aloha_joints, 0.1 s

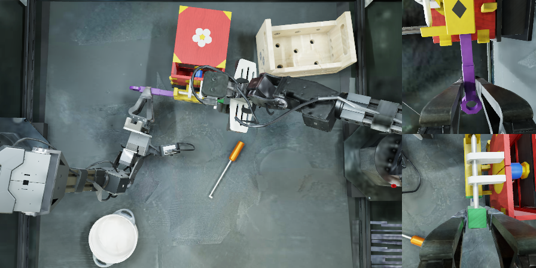R joints -22 3 29 16 25 -26, 138 -49 122, 9 54 -84, 99 -14 1, 19. L joints -8 34 41 99 87 -76, 154 114 91, 95 -33 0, 0 0 -100, 13. Camera 3 4 952, 7 -2 -100, 0 -100 2
[-0.148, 0.596, 0.718, 1.734, 1.524, -1.320, 0.22, -0.383, 0.048, 0.508, 0.285, 0.444, -0.451, 0.32]

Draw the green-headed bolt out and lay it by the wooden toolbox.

[-0.143, 0.577, 0.814, 1.730, 1.540, -1.390, 0.00, -0.384, 0.058, 0.496, 0.281, 0.451, -0.445, 0.00]
